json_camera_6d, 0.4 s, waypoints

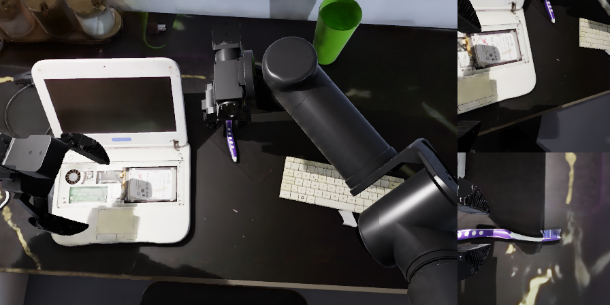R -4 -65 838, -2 20 98, 100 -4 3, 39. L -223 75 693, 53 39 76, -21 92 -32, 105. Camera 814, 0 -32 -95
{"right": {"position": [-0.004, -0.065, 0.838], "rotation": [-0.048, -0.980, 0.195, 0.999, -0.043, 0.028], "gripper": 0.039}, "left": {"position": [-0.223, 0.075, 0.693], "rotation": [0.822, -0.011, -0.570, -0.212, 0.922, -0.323], "gripper": 0.105}}

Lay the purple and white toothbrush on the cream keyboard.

{"right": {"position": [0.002, -0.062, 0.853], "rotation": [-0.055, -0.980, 0.190, 0.998, -0.054, 0.010], "gripper": 0.038}, "left": {"position": [-0.223, 0.075, 0.693], "rotation": [0.822, -0.011, -0.569, -0.210, 0.923, -0.322], "gripper": 0.105}}
